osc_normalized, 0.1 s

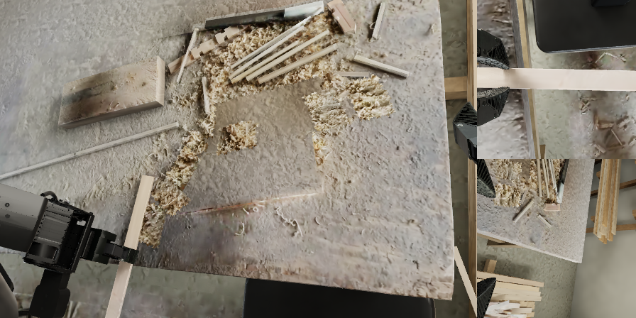R 374 -321 217, 77 26 -59, 31 -95 -2, 95. L 132 336 19, -11 16 -98, 9 98 15, 25. Camera 140 -213 715, 26 40 -88, 11 -92 -38

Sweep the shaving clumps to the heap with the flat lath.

[0.000, 0.000, 0.000, 0.000, 0.000, 0.000, -1.00, -0.031, -0.086, 0.000, 0.001, 0.011, 0.048, 1.00]
